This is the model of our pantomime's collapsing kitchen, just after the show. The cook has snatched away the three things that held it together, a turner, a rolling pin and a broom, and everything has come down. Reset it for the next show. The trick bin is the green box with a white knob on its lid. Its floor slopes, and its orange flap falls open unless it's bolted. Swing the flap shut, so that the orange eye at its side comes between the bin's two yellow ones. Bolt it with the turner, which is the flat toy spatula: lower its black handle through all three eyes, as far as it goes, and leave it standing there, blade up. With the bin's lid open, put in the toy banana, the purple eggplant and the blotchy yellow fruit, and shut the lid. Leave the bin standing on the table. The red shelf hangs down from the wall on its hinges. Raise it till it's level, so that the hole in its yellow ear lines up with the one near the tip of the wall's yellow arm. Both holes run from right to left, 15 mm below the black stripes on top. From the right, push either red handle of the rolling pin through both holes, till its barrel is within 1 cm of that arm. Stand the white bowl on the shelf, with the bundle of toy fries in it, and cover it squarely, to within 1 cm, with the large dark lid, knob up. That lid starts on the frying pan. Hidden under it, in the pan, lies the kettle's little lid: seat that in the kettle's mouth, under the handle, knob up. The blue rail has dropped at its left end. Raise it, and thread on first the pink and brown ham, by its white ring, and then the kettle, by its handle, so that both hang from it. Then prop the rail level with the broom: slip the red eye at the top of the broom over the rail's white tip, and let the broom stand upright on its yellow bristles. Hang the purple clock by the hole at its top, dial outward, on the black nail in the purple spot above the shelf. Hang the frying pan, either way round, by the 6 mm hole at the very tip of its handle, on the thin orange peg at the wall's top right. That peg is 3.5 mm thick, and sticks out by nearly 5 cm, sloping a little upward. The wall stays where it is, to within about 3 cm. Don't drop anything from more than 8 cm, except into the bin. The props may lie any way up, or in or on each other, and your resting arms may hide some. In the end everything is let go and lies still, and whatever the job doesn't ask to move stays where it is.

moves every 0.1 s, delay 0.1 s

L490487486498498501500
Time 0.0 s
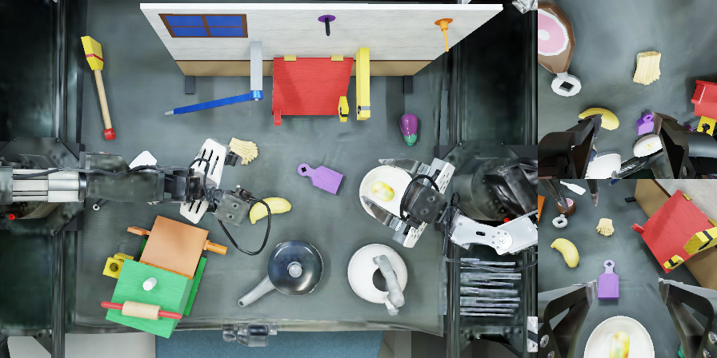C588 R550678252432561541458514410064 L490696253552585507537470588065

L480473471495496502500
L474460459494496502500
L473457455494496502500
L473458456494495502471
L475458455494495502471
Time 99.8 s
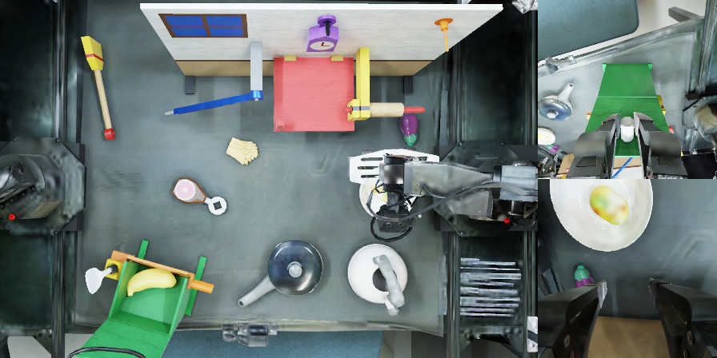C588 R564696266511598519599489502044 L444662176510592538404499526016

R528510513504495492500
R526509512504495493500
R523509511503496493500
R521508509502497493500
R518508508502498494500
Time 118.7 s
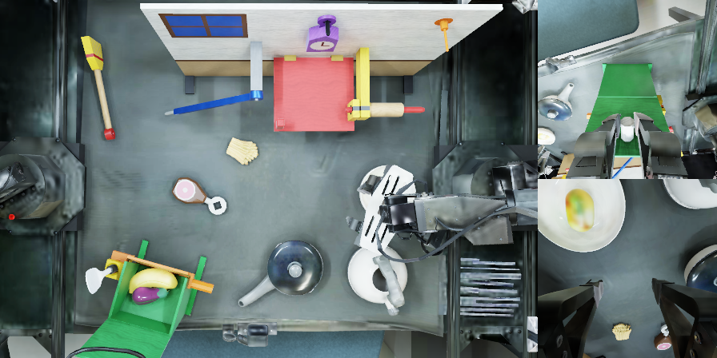C588 R550695242485599501543506590051 L444662176510592538404500526016

R533522509500503489500
R531521508500502489500
R530521507500502489500
R528519506500502490500
R525518505500501491500
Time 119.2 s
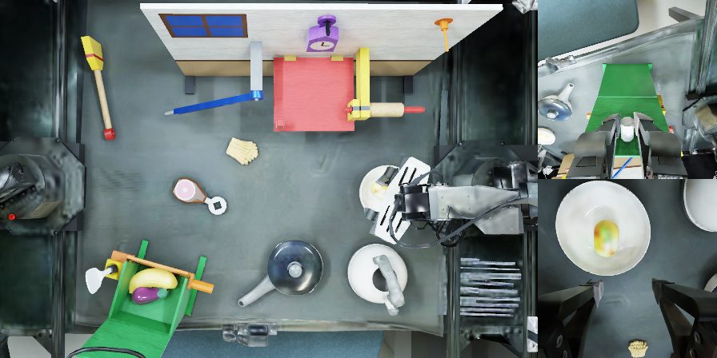C588 R558698245490599502546503589051 L444662176510592538404500526016

R522517504500501491500
R520516504500501491500
R520516504500501491500
R520515504500501491500
R521516503500501491500
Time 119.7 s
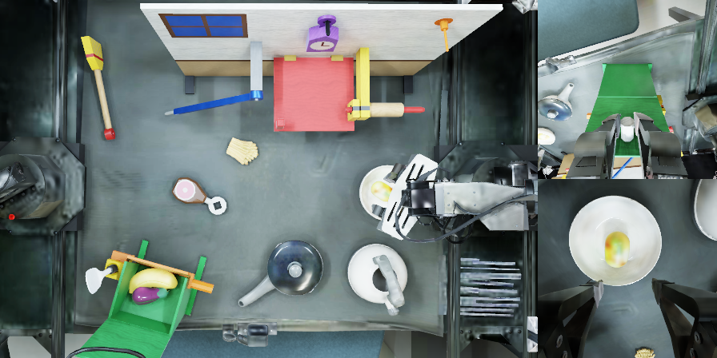C588 R562699247492600502546502589051 L444662176510592538404500526016

R518515502500501492500
R515514501500501492500
R513513501500501492500
R513513501500501493500
R512513501500501493500
R512513501500501493500
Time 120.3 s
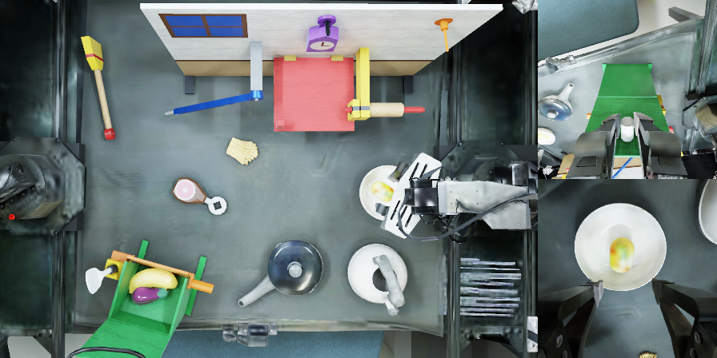C588 R565701247495600502547501588051 L444662176510592538404500526016

R510510501500501494500
R506506501500500496500
R504503500
R502501500
hold
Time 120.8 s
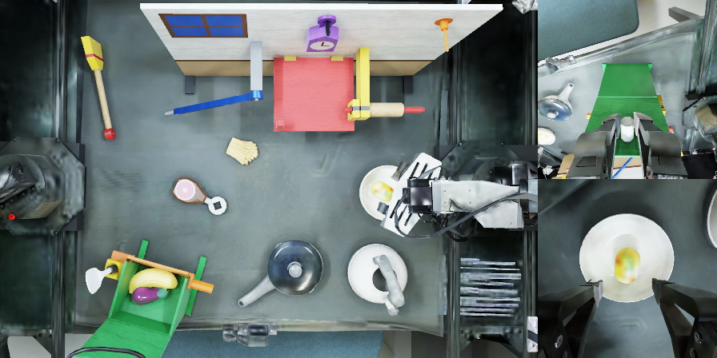C588 R567703247500600502547498588051 L444662176510592538404500526016

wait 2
R500510500
R500518499499501500500
R500521499
R499513499
R499511500
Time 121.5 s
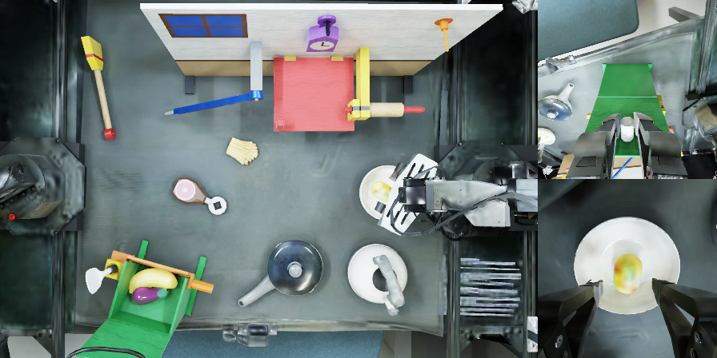C588 R567709247500600501548499588051 L444662176510592538404500526016

R499511500500501501500
R500511500
R500509499
R500509499
R499508499
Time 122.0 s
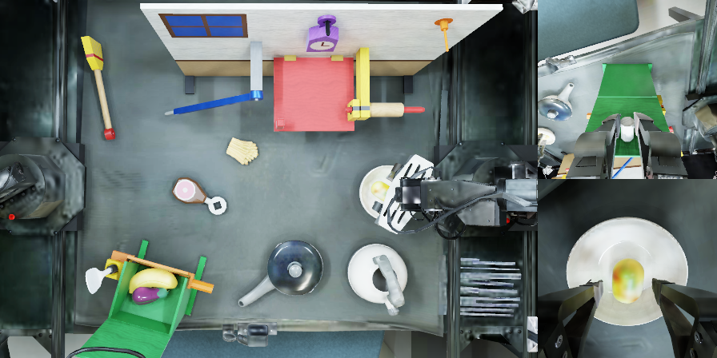C588 R568713247500600501549499587051 L444662176510592538404500526016

R500508499
R500506499
R500503499
R500502499
hold
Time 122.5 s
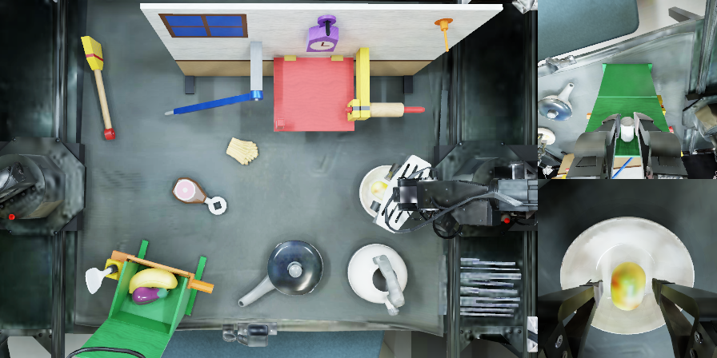C588 R568715247500600501549499587051 L444662176510592538404500526016

hold
hold
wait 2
R500500499500501500460
R500500499500500500460
R500499499500500500462
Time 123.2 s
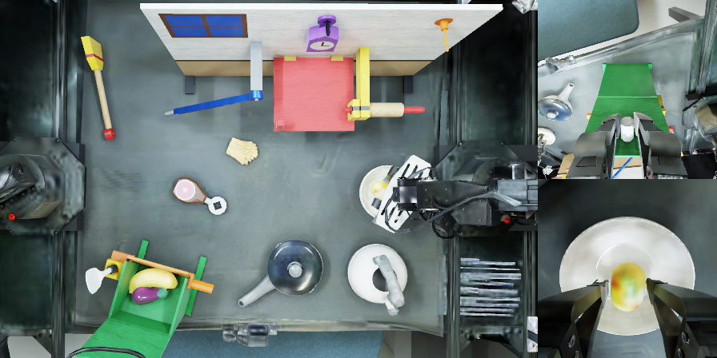C588 R568716247500600501550499587037 L444662176510592538404500526016

R500500499500500500466
R500500500500499500466
R500500500500500500466
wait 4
R500480500
R499461500
R486452495498506501490
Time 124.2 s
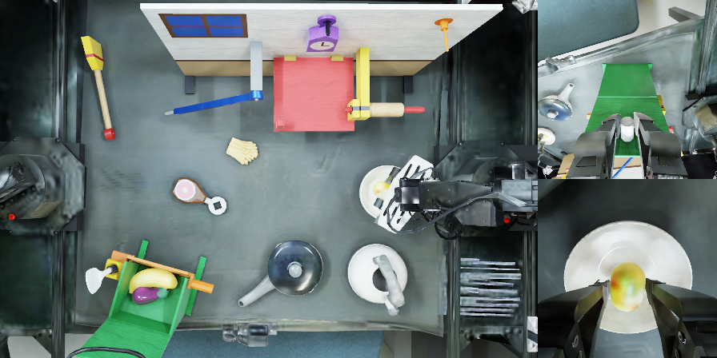C588 R569711247501600501549498587035 L444662176510592538404500526016

R472452490496512502490
R464464486494516503490
R461474484493517503490
R467483487494513503490
R466485487494513503490
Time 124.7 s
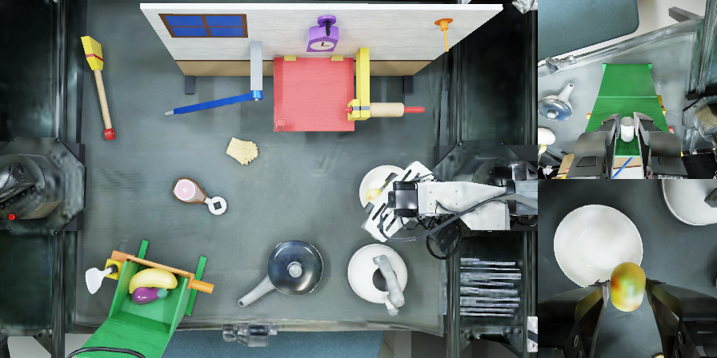C588 R557697242499600494567505574035 L444662176510592538404500526016

R463486485494515503490
R467488486494513503490
R466487486494513503490
R462486485493515503490
R467487487494513503490
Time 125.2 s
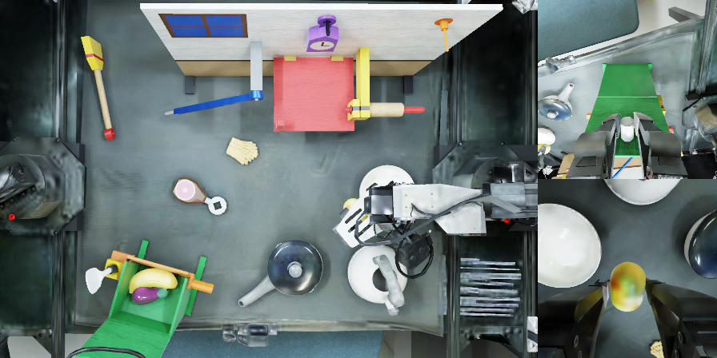C588 R545693236495599486581512557035 L444662176510592538404500526016

R465486486494513503490
R461485484493515503490
R466487486494513503490
R466486486493513503490
R462484485492515503490
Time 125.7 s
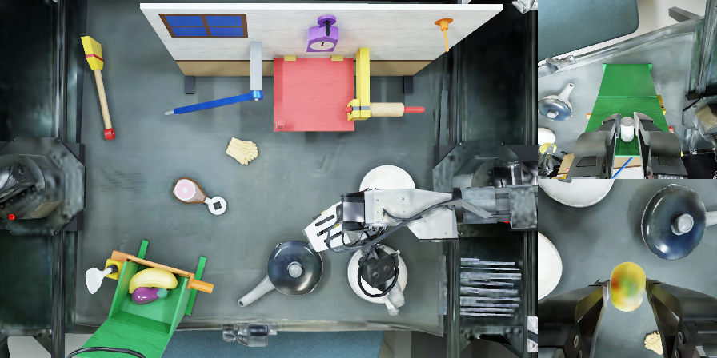C588 R532690230491597479591517538035 L444662176510592538404500526016

R466485487493513503490
R465485486493513504490
R461483484492515504490
R466484487493513504490
R464483487493513504490
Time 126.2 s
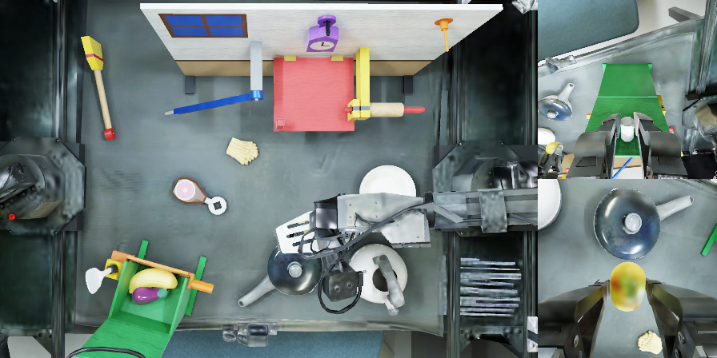C588 R519687225484595473597520515035 L444662176510592538404500526016

R460482485492515504490
R465483486493513504490
R464482486493513504490
R460480485492515505490
R465480487493513505490
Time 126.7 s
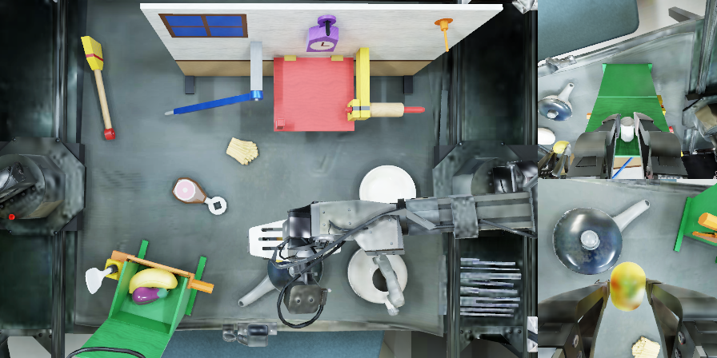C588 R506684219477592468597521492035 L444662176510592538404500526016

R464480487492513505490
R460479485491515505490
R465479487492512505490
R464478487492513506490
R460477486491515505490
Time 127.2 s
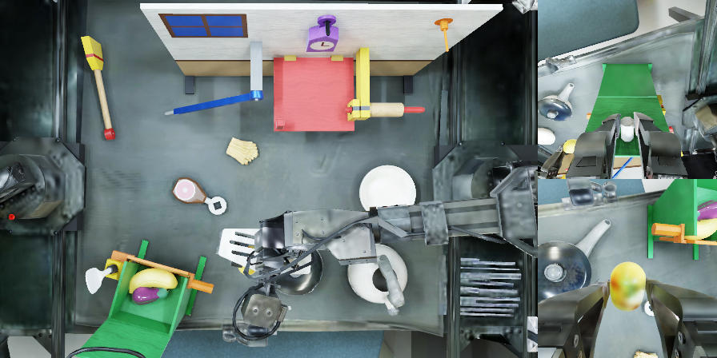C588 R495681214470589465594521473035 L444662176510592538404500526016

R465477488492513505490
R464476487491512506490
R460475486490515506490
R466477488492512506490
R465475488491512506490
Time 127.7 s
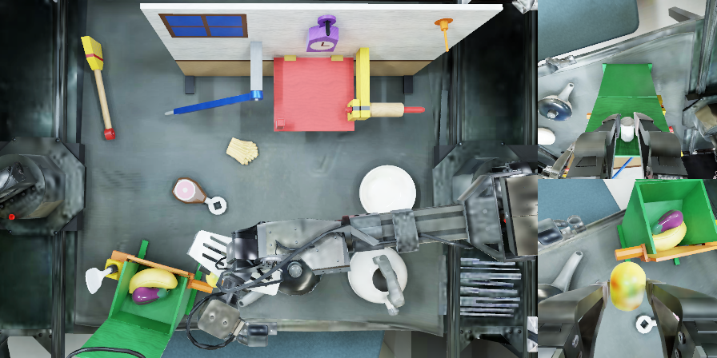C588 R481678209461584462585518451035 L444662176510592538404500526016

R461474486490514507490
R467475489492512506490
R466474488491513507490
R462472487489515507490
R468473491491511507490
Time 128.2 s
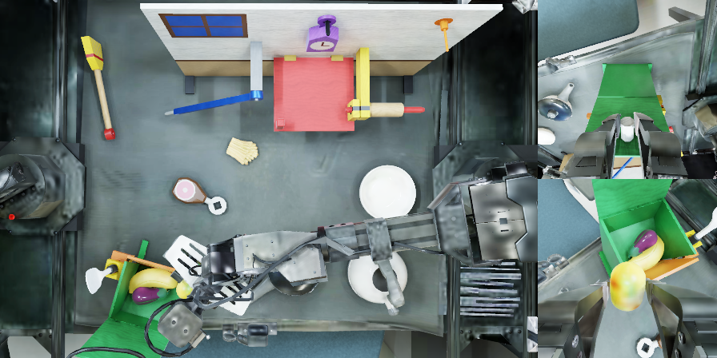C588 R467675203450578461571511431035 L444662176510592538404500526016

R467473490491512508490
R462473489489515508490
R470474490491511508490
R471482491491510508490
R469489491490511508490
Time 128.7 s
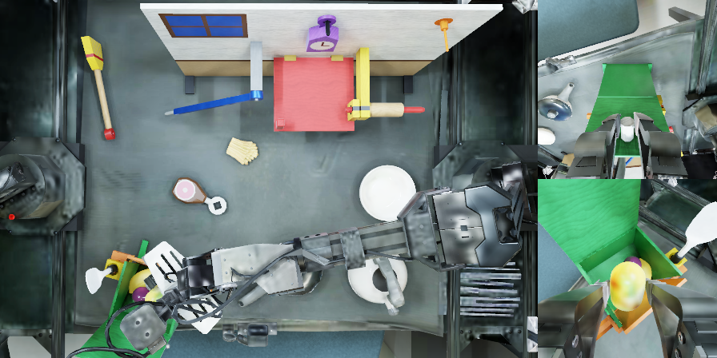C588 R456675199442572462559504419035 L444662176510592538404500526016

R474488493492509507490
R484491496496504507490
R491493498498502506490
R494496499498501506490
R497493499499500504490
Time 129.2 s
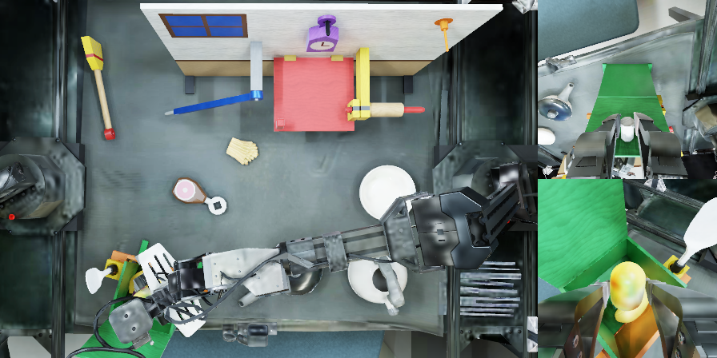C588 R449681197436567463551500414035 L444662176510592538404500526016

R497491499499500504490
R497491499499500504490
R497492499499501504490
R496491499499501504490
R497491499499500504490
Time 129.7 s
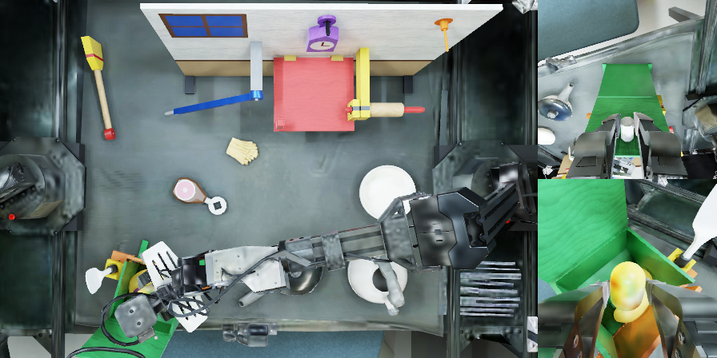C588 R449684197436567463551501414035 L444662176510592538404500526016

R497490499499500504490
R497491499499500504490
R496488500499500504490
R496485500499500504490
R496482500499501504490
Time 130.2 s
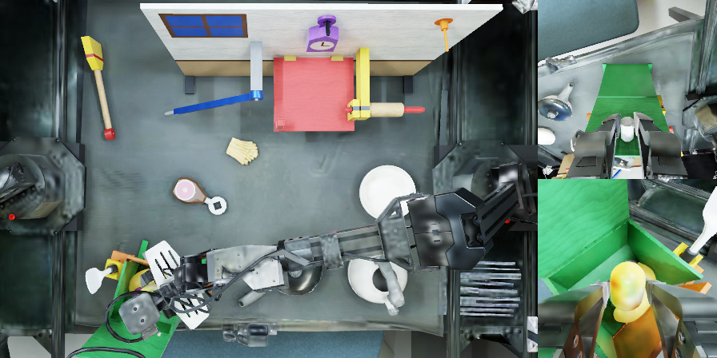C588 R449688197436567462551501414035 L444662176510592538404500526016

R496481500499501504490
R496482500499501504490
R496481499499500504490
R497482499499500503490
R497483500499500503490
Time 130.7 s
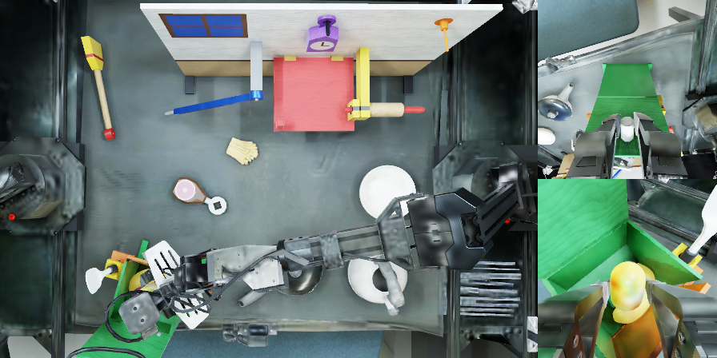C588 R449688197436567463551501414035 L444662176510592538404500526016

R497484500499500503490
R498485500
R498489500
R498493501
R499497501
hold
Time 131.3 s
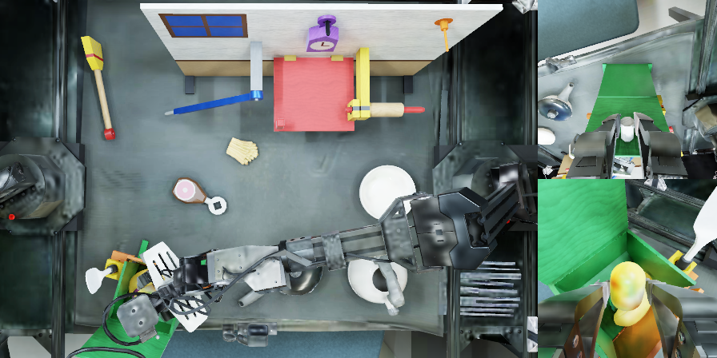C588 R448684197434565462551501414035 L444662176510592538404500526016

hold
hold
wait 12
R500501500500500500514
R500501499500500500514
R500501500500500500512
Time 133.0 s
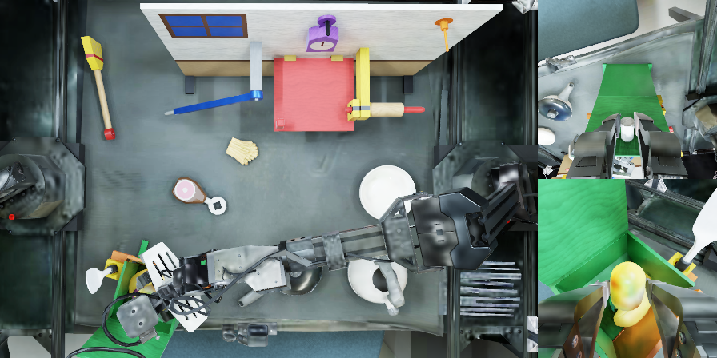C588 R448684197434565462551501414046 L444662176510592538404500526016

hold
hold
hold
hold
R500487500
R500475500
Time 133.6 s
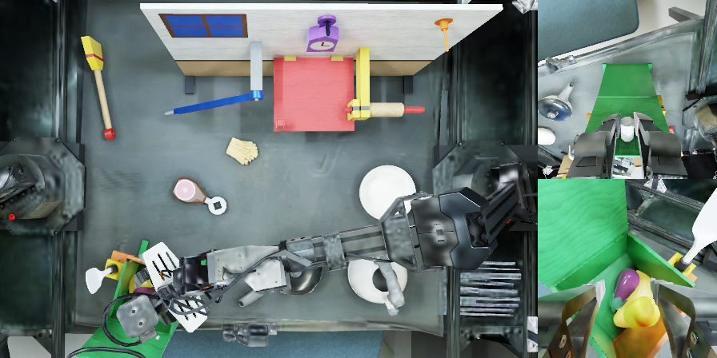C588 R448683197434565462551501414047 L444662176510592538404500526016

R503469502500501499500
R506472504
R512483507502501499500
R516493509502502497500
R527506512502503494500
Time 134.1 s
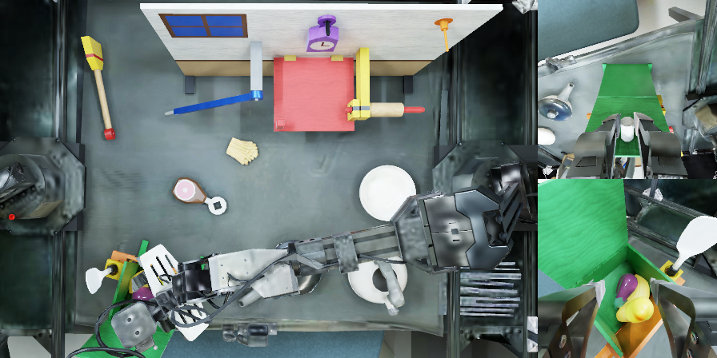C588 R451673198434566463550502414047 L444662176510592538404500526016

R535514514502505493500
R527512511501504495500
R528511510501505494500
R533514511501506491500
R527512508501505493500
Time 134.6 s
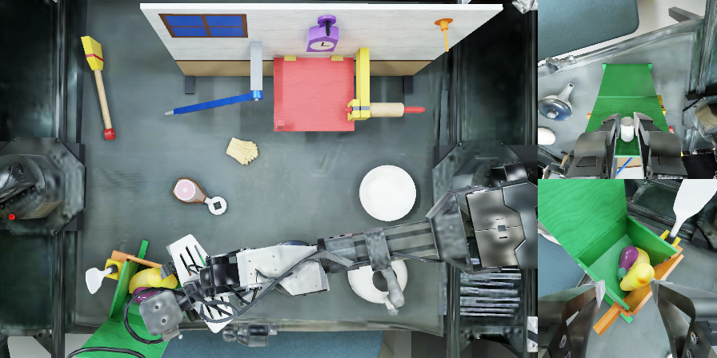C588 R465676204438572469543498410047 L444662176510592538404500526016

R529512509501506492500
R535513510500507490500
R528511507500505492500
R530514507501506491500
R535517509500508489500
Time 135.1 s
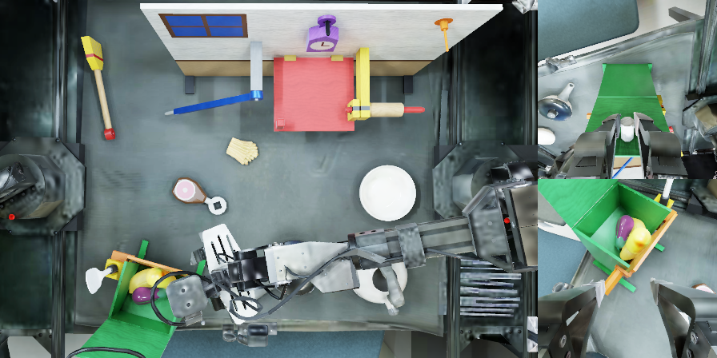C588 R476677209442578475533494406047 L444662176510592538404500526016

R540517510500510488481
R541517510500510488481
R542518511501510487488
R542519510501510487500
R541520510501510487500
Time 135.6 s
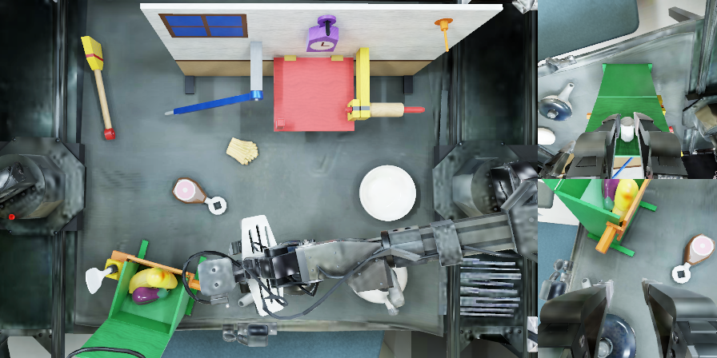C588 R492680214451586483515489402029 L444662176510592538404500526016

R541520510501510487500
R541521511502510487500
R540521510502511487500
R540521510502511487500
R540521510502510487500
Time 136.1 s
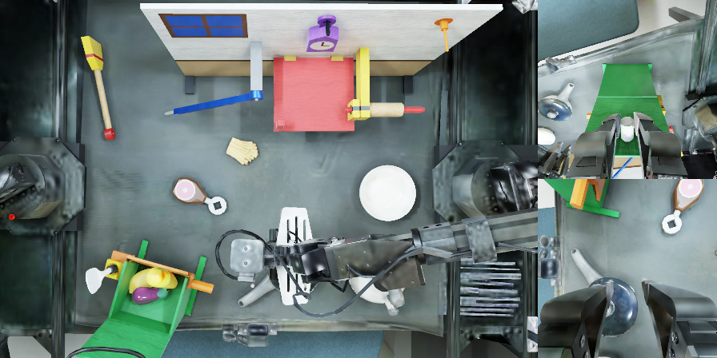C588 R508684218462592490495487401029 L444662176510592538404500526016

R540521510502511487500 L504496510497500501500
R539521509503511487500 L507492521494500502500
R539521509503511487500 L508492530492500503500
R539521509503510487500 L510494535491499503500
R538520509504511487500 L510501535492499503500
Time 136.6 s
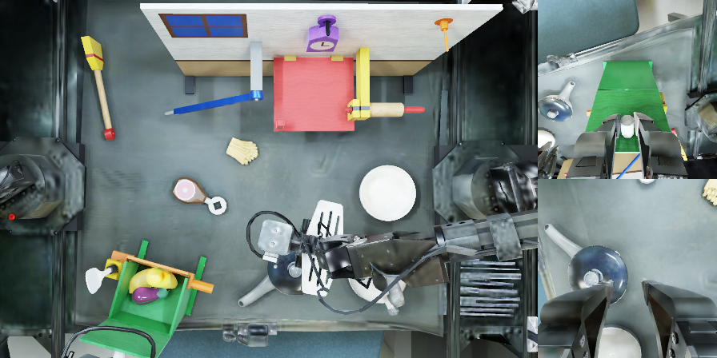C588 R522688222473596496477490403029 L446660181509595531404500528016

R539521509504511486500 L511505536492499503500
R539520508504511487500 L510510535492499503500
R539520509504511487500 L510515534492498504500
R538520509505511487500 L509520532492498504500
R538520509505511487500 L509524531493498504500
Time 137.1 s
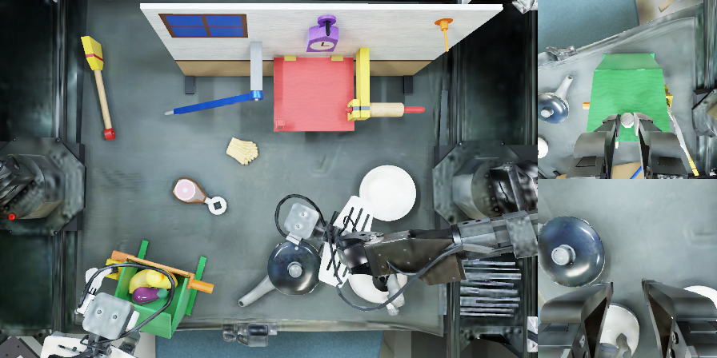C588 R537692226489599503456497410029 L450662196506599516404501528016

R536519507505510487500 L508527526494498504500
R532517507504508488500 L506527521495498504500
R527516506504507489500 L505524517495498504500
R519514505503504492500 L503518511497499503500
R517513504503503493500 L502517508498499502500
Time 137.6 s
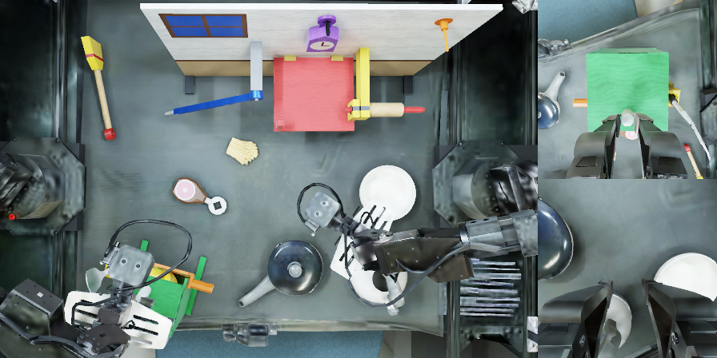C588 R547695228499600507445505417029 L452669203503600507404501528016

R517512504503503493500 L502517507498499502500
R518512504503503492500 L502517507498499503500
R517512504503503493500 L501517506498499503500
R516512504503503493500 L501515505498499503500
R516512504503503493500 L502515505498499502500
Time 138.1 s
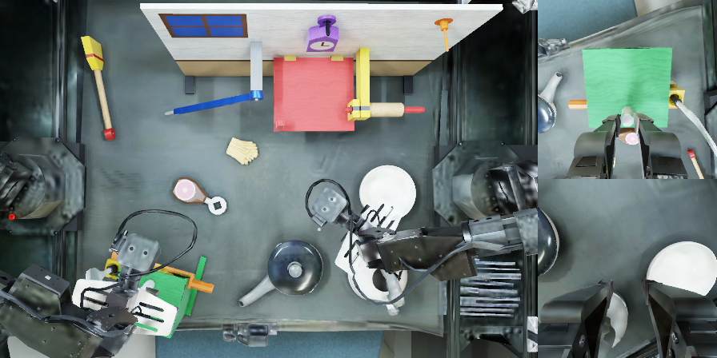C588 R551696229503600507440508420029 L452673205502600503404501528016

R516512503503502493500 L502515506498499502500
R513511503503501493500 L501513505
R510510502503500494500 L501510504
R509510502503500494500 L501508503
R508510502502500495500 L500507503
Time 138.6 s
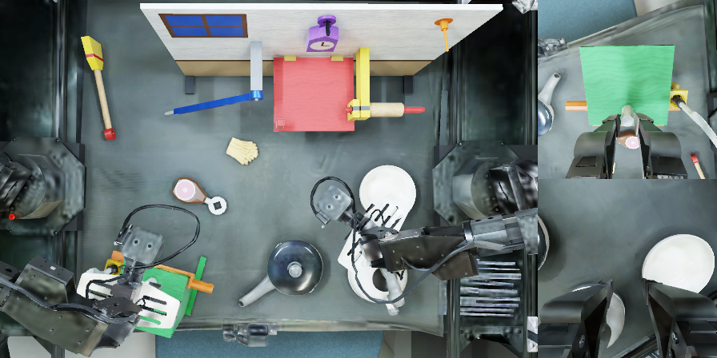C588 R553697229506599508439510422029 L453675206502600501404501528016

R508510503502500495500 L501507503
R507510503502500495500 L501507503
R506509503502500496500 L501507502
R505506502502500497500 L501506502
R503504501 L501506502
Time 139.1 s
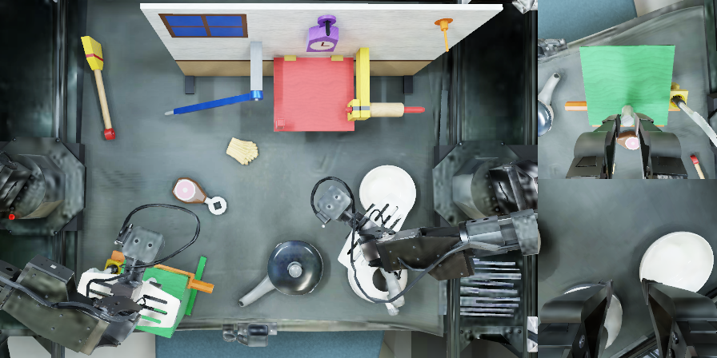C588 R555699230509599510439513422029 L453675206501600501404501528016

R502502500 L500506502
L500506502
L500506502
L500506503
L500506503
L501505503
L500505502
L500505502
L500505502
L500505502
L500505502
L500505502
L500505502
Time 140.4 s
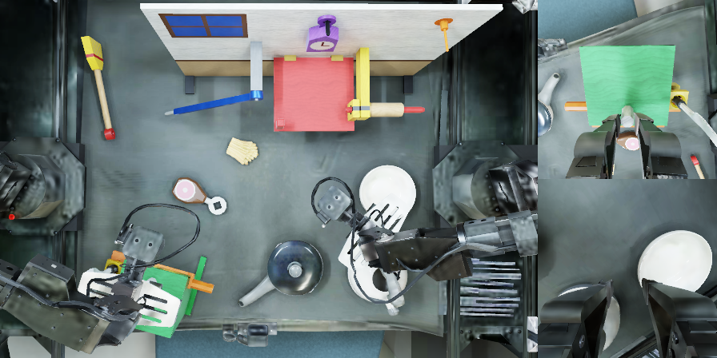C588 R555699230510599510439514422029 L453676206501600500404501528016

L500503502
L500502502
L500502502
L500502502
L500502502
L500502502
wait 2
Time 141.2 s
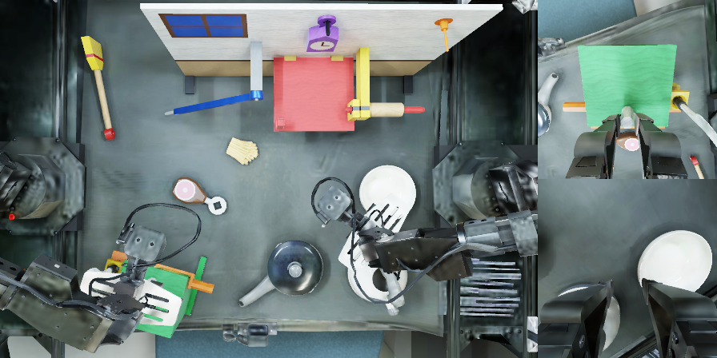C588 R555699230510599511439514422029 L453677206501600501404500527016

L500500501500500501518
L500500501500500501518
L499499500500500500511
L499498497
L499498497
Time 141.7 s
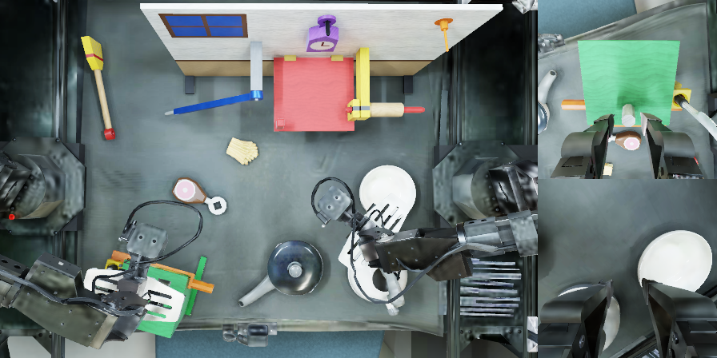C588 R555699230510599511439514422029 L453677207500600501404500527033

L499498498
L498498498
R508507505 L499491498
R518513510 L499484498
R514510509 L501484498
R509512507 L502482498
R506515506 L502482497
R504516505 L502482497
